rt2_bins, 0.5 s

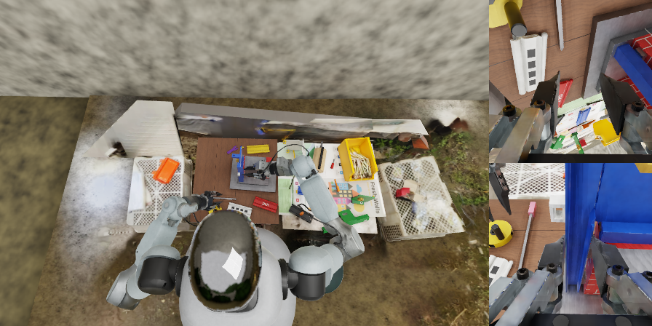R 417 -16 178, 4 87 -49, 100 -4 0, 22. L 299 92 112, 30 -55 -78, 92 -6 39, 34. Camera 63 -34 1337, 33 1 -94, 3 -100 0

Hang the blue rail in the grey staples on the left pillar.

0 129 128 128 129 128 129 153 128 128 128 128 128 128 157
